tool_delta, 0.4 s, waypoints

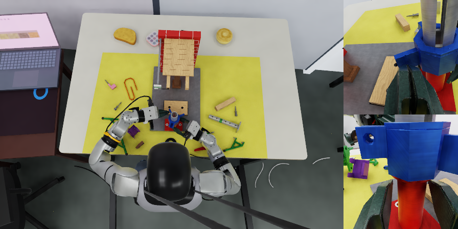R 20 954 261, -87 -1 49, 49 -1 87, 38. L -12 915 291, 91 34 25, 17 23 -96, 0. Camera 1024, 1 96 30, 100 -1 0

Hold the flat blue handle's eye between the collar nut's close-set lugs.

R498499484500500500501 L491495482501499500500
